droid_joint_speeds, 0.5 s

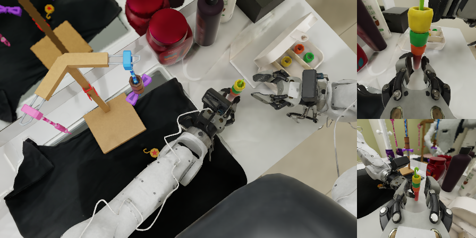R joints -61 1 4 -99 -42 -9 -73, 304 -324 159, 70 70 14, 71 -71 2, 43. L joints 30 -95 19 -64 27 6 18, 332 -286 62, 25 -95 -19, -97 -26 2, 20. Camera 211 -7 980, 17 -13 -98, -61 -79 0

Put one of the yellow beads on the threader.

[-0.01, 0.03, -0.01, -0.02, 0.00, 0.00, -0.02, 0.63, -0.01, 0.04, 0.00, -0.05, 0.00, 0.00, 0.00, 1.00]
